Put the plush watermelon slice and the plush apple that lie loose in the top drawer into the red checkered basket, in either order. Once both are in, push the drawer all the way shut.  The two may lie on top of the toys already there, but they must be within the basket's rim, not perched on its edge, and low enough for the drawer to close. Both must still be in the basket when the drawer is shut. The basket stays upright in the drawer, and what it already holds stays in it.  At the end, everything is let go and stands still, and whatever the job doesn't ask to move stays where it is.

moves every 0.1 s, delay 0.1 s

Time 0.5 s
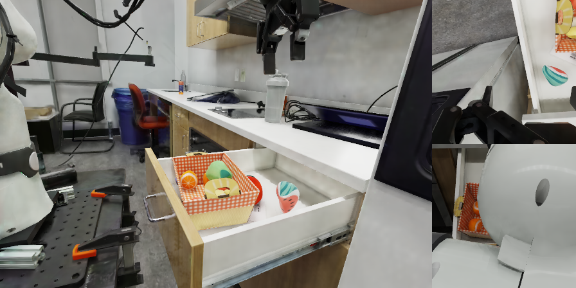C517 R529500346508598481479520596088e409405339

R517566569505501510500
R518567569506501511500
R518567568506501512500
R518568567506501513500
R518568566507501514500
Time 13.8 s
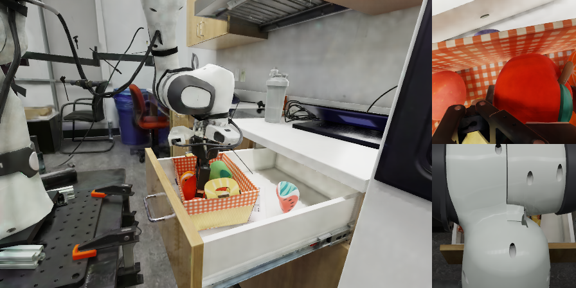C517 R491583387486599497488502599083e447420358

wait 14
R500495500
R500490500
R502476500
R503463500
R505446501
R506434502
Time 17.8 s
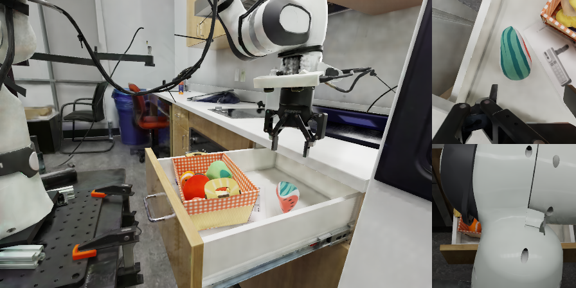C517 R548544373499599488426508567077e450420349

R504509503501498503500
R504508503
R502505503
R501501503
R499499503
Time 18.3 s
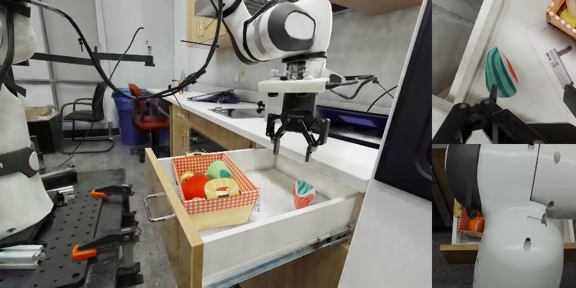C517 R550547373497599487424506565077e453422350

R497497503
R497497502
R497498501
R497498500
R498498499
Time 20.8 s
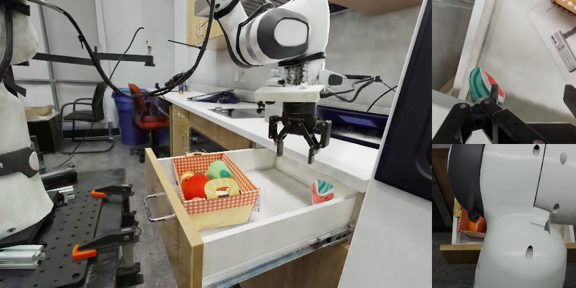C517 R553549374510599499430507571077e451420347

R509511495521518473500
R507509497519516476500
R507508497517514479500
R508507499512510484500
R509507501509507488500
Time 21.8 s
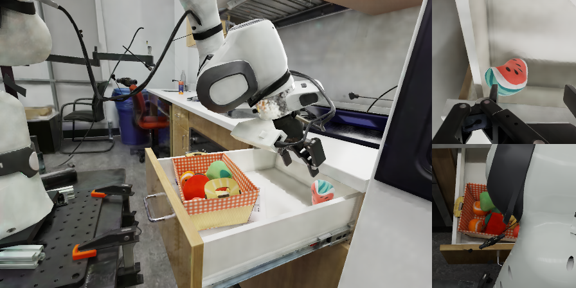C517 R557552370549585519454507589077e454422337

R507503506
R507503504
R506503502
R504502500
R502501500
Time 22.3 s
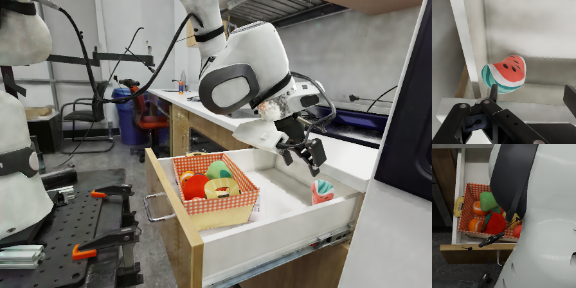C517 R558553372550584520454506588077e455423336

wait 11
R499499499
R499499499
R499499499
R499499499
R501503500
R504507501499501499500
R510518504
R517529508498501499500
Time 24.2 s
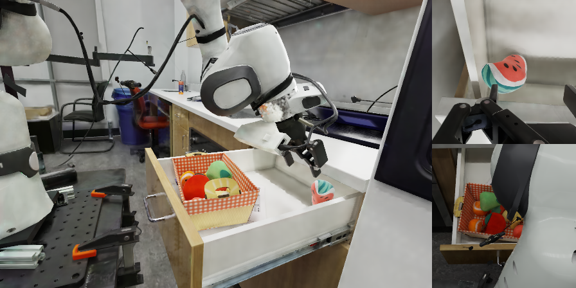C517 R559554372550584520453507588077e456424337

R522537511
R527542512
R528541510
R527538507
R525533505
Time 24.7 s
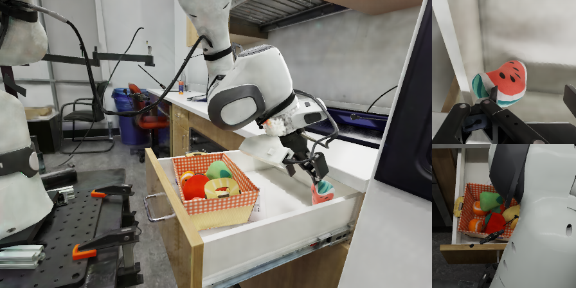C517 R563563375550585519452508587077e463430341

R522529505
R519525504
R517522504
R513517503500501499460
R510513501500501499460
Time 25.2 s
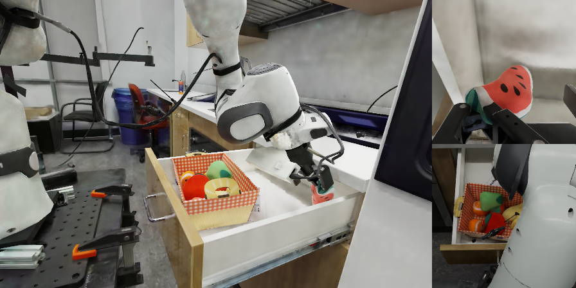C517 R568570376550584519453508588076e469437342

R508511500499501499460
R506509500499501499460
R506509500499501500460
R505509500499501500460
R504509500500501500465
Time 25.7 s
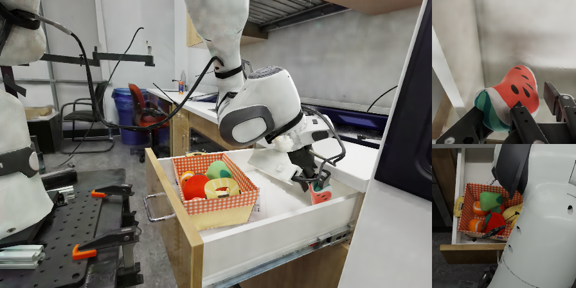C517 R570571377551584519453508588031e470439342

R503507500500501500475
R502504500500500500484
R500503499500500500488
R499502499500500500488
R498502499500500500488
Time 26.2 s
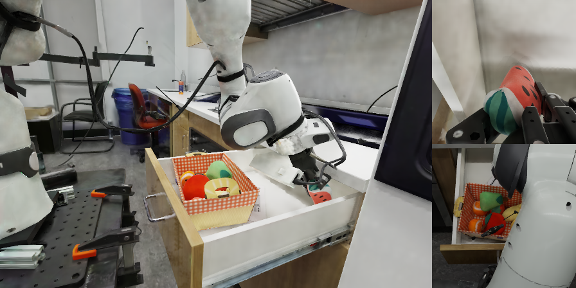C517 R571572377551584519454508588012e471440343

R498501499
R498501499
R498501499
R498501499
R494498498
R491494497500499501490
R481484493499499502490
R471473489499498503490
R462462487499498503490
R457453486499497504490
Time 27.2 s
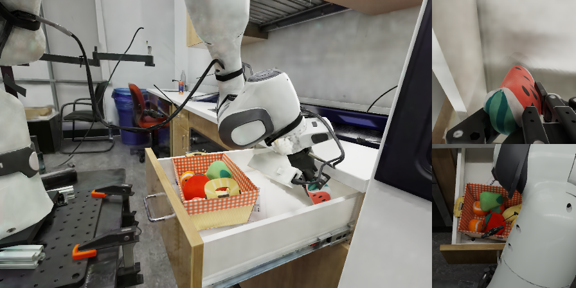C517 R569571375551584518454509588012e469438343

R457447489496492508490
R457446492492487514490
R456437495488479521490
R454429497484474526490
R456426496483473526490
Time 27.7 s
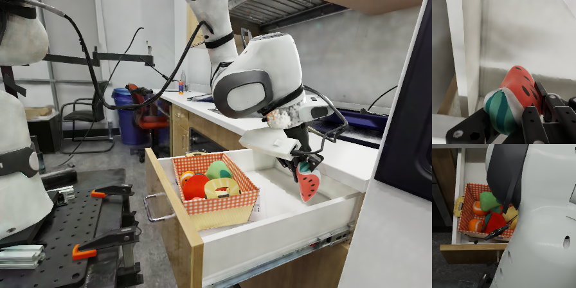C517 R557559373535592519441506581012e457425340

R460428494483475524490
R470444493486481518490
R478460492489486514490
R487477492492491508490
R493487492495495504490
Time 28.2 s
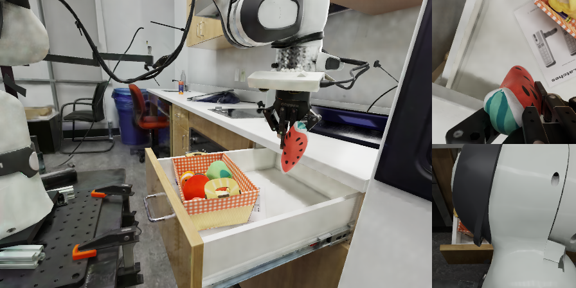C517 R546539374506599511421498562012e443415341

R496491493496497502490
R497492493496498501490
R498492493496499501490
R498492494496499501490
R499492495
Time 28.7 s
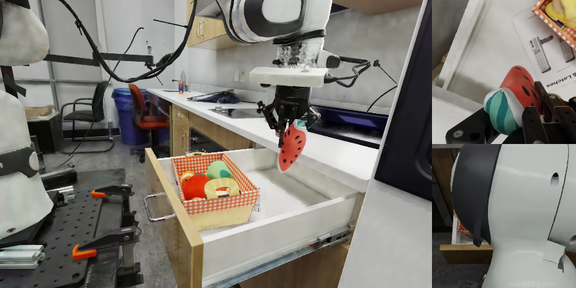C517 R545538373503600509419497559012e443415341

R499492496
R499494498
R498496499
R498498500
R498499500
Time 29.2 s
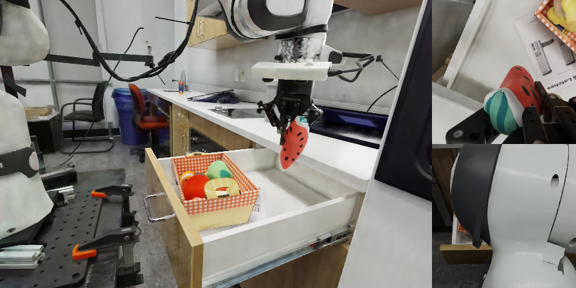C517 R545536372502600507419498558012e442414341

R498500500
R498501499
R498501499
R498501499
R498501499
hold
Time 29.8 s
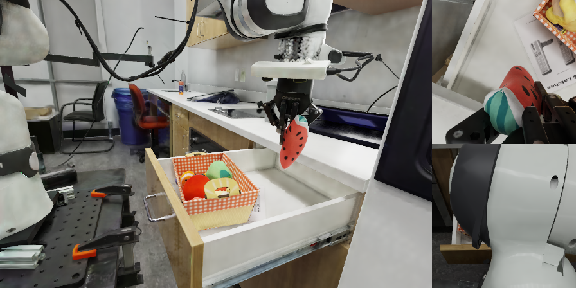C517 R545536372502600506419498559012e442414341

hold
hold
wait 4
R496501501502498502490
R492502501503495504490
R477504501506488511490
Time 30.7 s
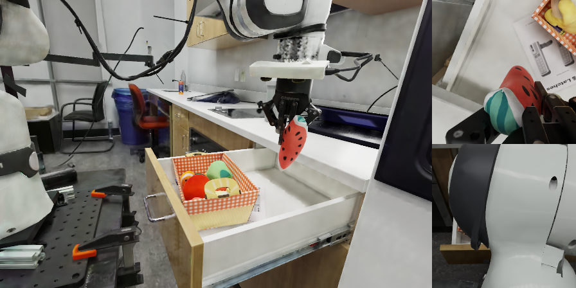C517 R544536372502600506419498559012e441414341

R464505503510481517490
R450506503514473525490
R442506504517468530490
R441507507520465533490
R444509510522464534490
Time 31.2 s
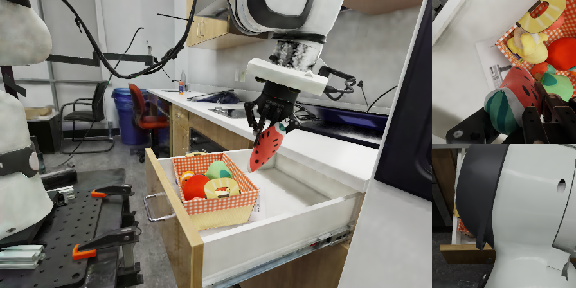C517 R525539370473596512411471535012e443415339

R455512512522466532490
R465514513521469531490
R475516513518476524490
R481518510515481519490
R483527507511486514490
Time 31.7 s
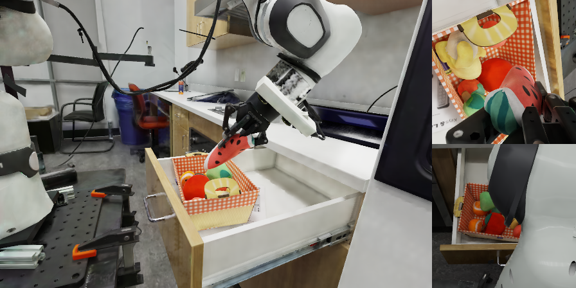C517 R505542372436576512423437495012e453422336

R483534506509488511490
R487536505508491508490
R491535506507492507490
R495533506506494504490
R499531506505496502490
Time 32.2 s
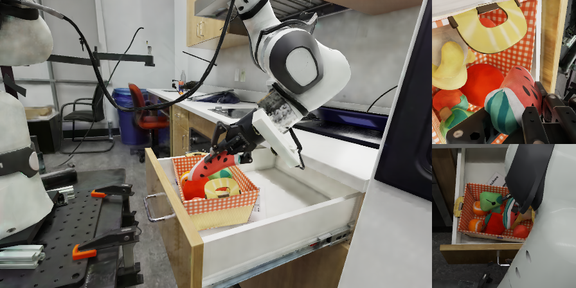C517 R497552372426567510433428483012e461429334

R503527506504497500490
R504524506504497499490
R505519505504497499528
R506514505504497499528
R506511504503498499528
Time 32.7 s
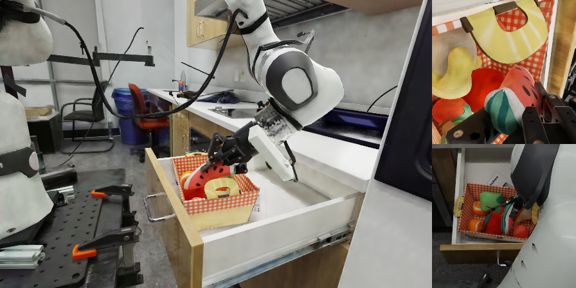C517 R496558373425566509434427481017e465432334

R507510504503498499519
R507510504503498499510
R507510504503498499500
R506509503503498499500
R505507502
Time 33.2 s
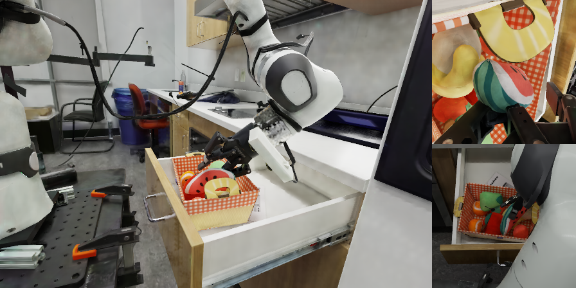C517 R496559374426566509434428479040e465433334

R503504501
R502502500
hold
hold
R499498500
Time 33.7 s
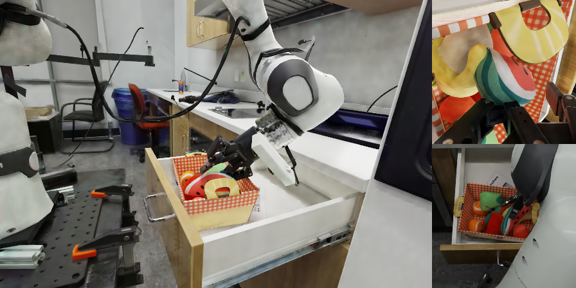C517 R498561374426566510434429477040e467434334

R499498500
R499498500
R499498500
R499498500
R499498500
R499498500
R499498500
R499498500
R499498500
R499498500
R498498500
R499498500
R499498500
R498498500
R498498500
R498498500
R498499500
R497499500
R497499500
R498499500
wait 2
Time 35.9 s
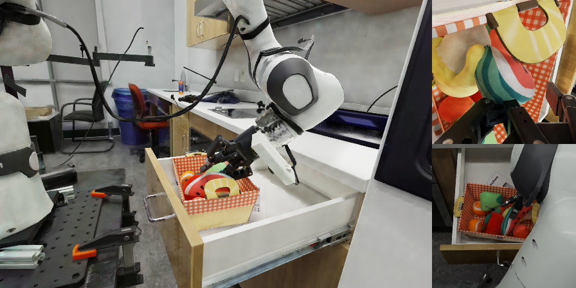C517 R497561374426566509434429477040e466434334

hold
R504496500
R508493500
R521482499
R533473498
R542463497499502500500
R546458496498504500500
R535460496496507499500
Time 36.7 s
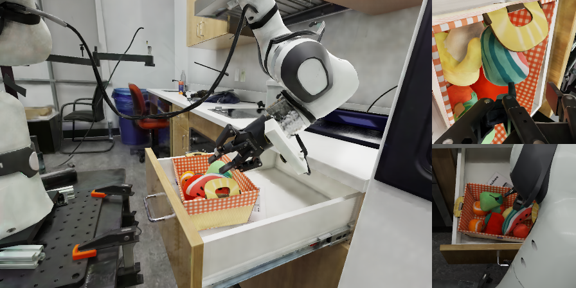C517 R504552373426566509434429477040e465433334

R523465496494511499500
R501477493489518498491
R485486489486524498491
R459495481480533497477
R441503475475540494485
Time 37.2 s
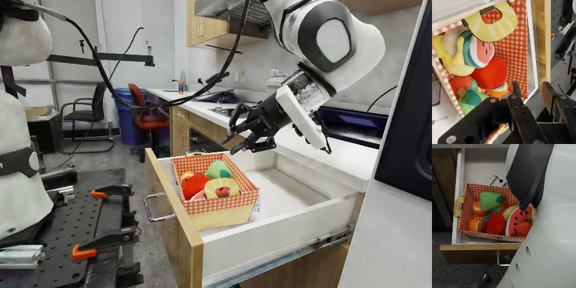C517 R508540372428568515431428495030e460428335

R428508471472544492472
R422509469470546491482
R420510468471543491484
R422511469472540491492
R425515469473538491500
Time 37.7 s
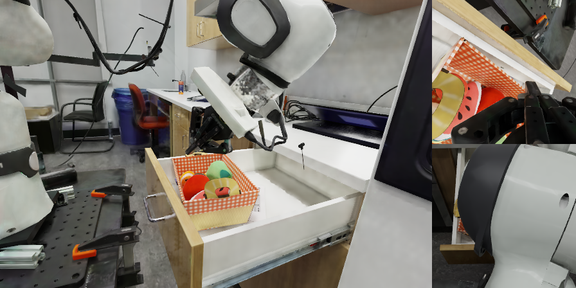C517 R484543364441576527441437550000e435411337

R428518469473538491500
R441527473478533490500
R454533477483527489500
R473541483490518488500
R487547489495510489500
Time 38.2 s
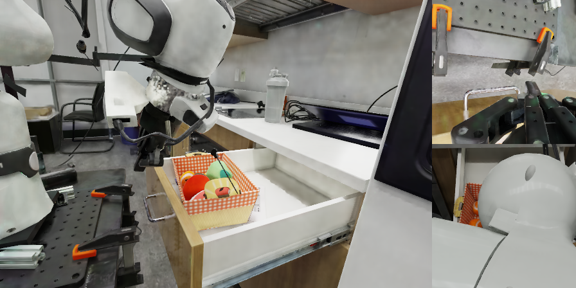C517 R459552356458587527465457583001e409405344

R498550494498505489500
R504553498501501490500
R506553500503499492500
R506552501504499494500
R507543501503498496500
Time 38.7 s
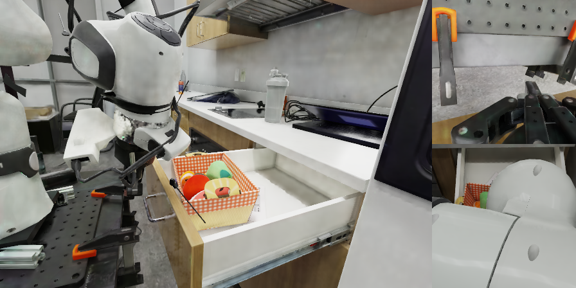C517 R455568353473592528466464587001e415406342

R508534501502498498500
R511523503
R513514504
R514509504
R513506503
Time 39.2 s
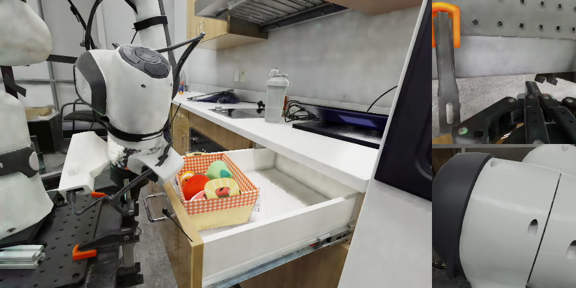C517 R454577353474592530465462586001e430409340

R513505503
R512505503
R510505503
R506504502
R503503501
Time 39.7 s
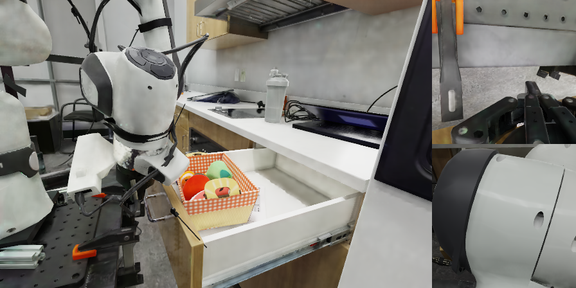C517 R457577353475592530464463585001e432410339

hold
hold
hold
hold
R499498499
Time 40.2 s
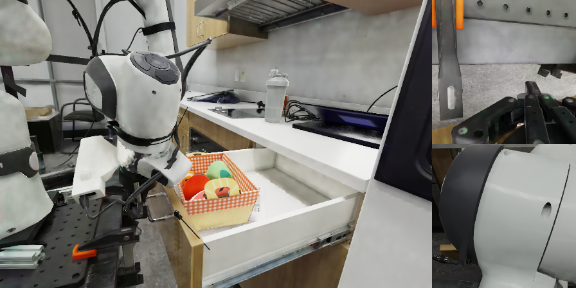C517 R457578354474592530464462585001e434411339

R499498499
R499498499
R499498499
R499498499
R499498499
R499498499
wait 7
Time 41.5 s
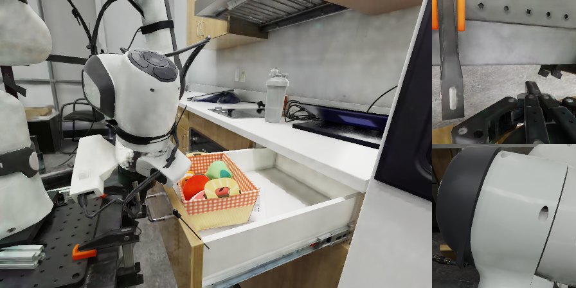C517 R457578353475592529464463585001e433410339

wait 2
R504501503
R509501506
R516501509
R522501512
R532502518501501500500
R539503523
R551505530501501500500
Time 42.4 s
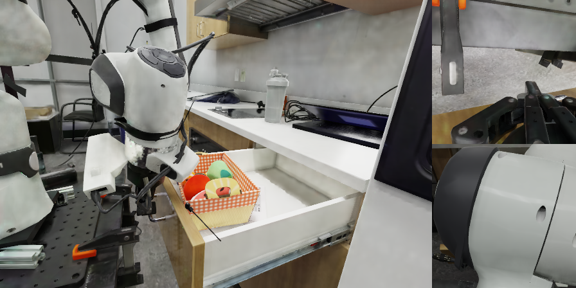C517 R462577355477593529462464585001e434410340

R564506536502501500500
R573507541503502499500
R578508543503502499500
R578510542503502500500
R577511541503502500500
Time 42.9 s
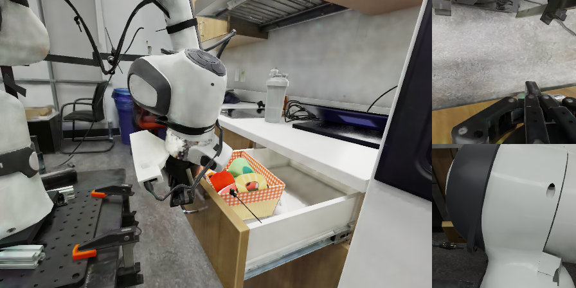C517 R481576365480593530460464584001e440413340

R576512541504502498500
R576513540505502495500
R576513540506502492500
R576514540507503490500
R577514541508503488500
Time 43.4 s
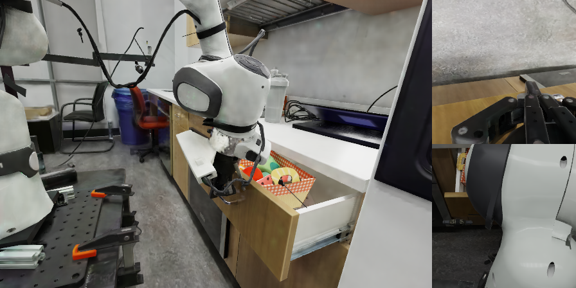C517 R505576376486593534457463582001e451420341

R579514541508502486500
R579514541509502485500
R579514541510502485500
R574514539510502487500
R568514536509502488500
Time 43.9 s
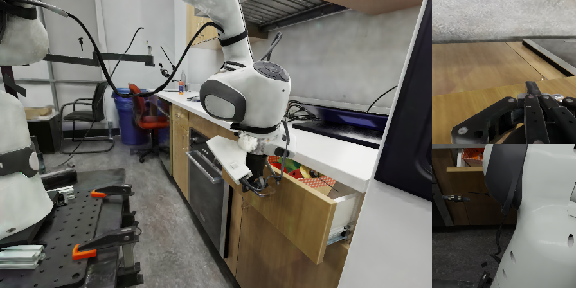C517 R528577387502591541451466580001e460427341

R560514532507502492500
R554514529506503495500
R545514524504502497500
R539514521503502498500
R533515519
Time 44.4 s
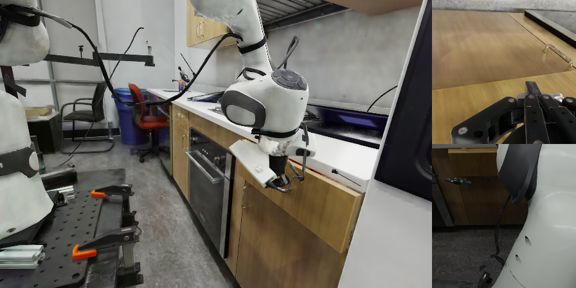C517 R545577396510588546448465578001e467435340

R529516517
R525516515
R521516513501502503500
R516516510501502503500
R514514508501503503500
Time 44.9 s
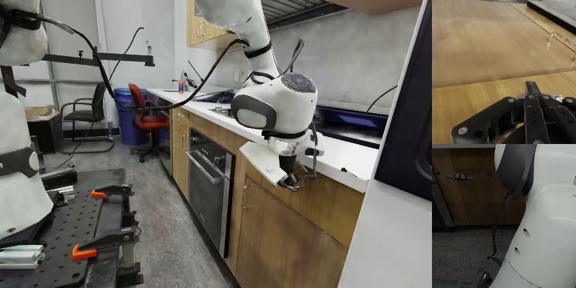C517 R552578399511588546447466577001e470439342

R513512508501503502500
R513511507501503502500
R513510507501503502500
R513510507501503501500
R513510507501503501500
R513510507501503501500
R508508504501503502500
R503507502501503502500
R490500494500503503500
R476494486499503504500
R463478479497503508535
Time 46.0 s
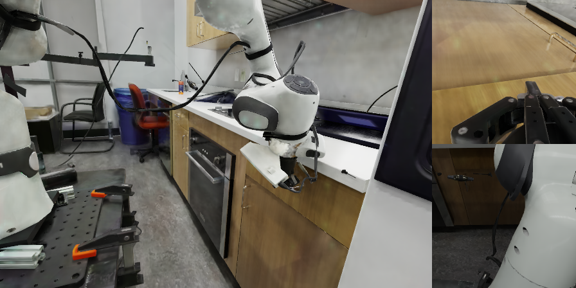C517 R552578399511588546447466578001e469438343

R451465475495503513535
R449457476494502515540
R452454476493502515540
R459461479493502514540
R464470483493503512540
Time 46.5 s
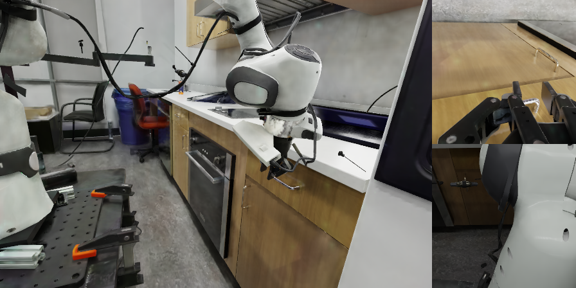C517 R541565393501590543451463579035e459427342

R471483487494502510540
R477493489495502508540
R483502492496502506531
R488507493497502505522
R491509494497502505512
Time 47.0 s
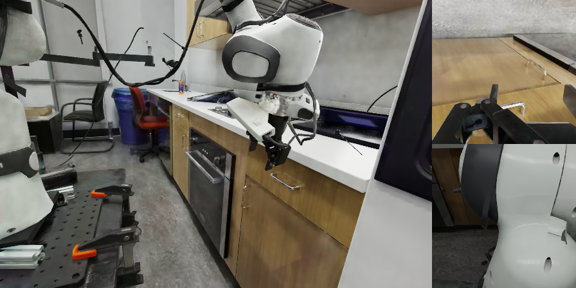C517 R534555390495592540454463580081e450419343

R492510495497502504500
R493509496498502504500
R494509497498502504500
R495508497498501503500
R498506498
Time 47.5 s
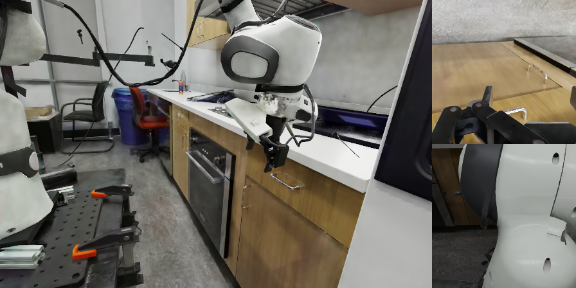C517 R532556389493592539456463581089e450419343

R500505500
R501504501
R502503501
R502502501
R503501501
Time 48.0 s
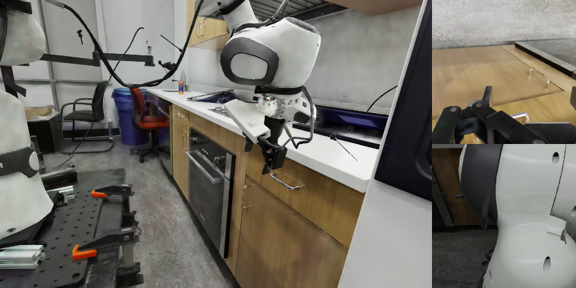C517 R531558389492592538457463582089e450419343

R503500501
R504499501
R504499501
R503500501
hold
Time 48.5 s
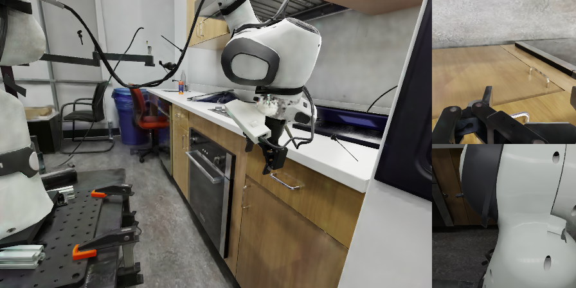C517 R532558389492592538457463582089e451420343

hold
hold
hold
hold
hold
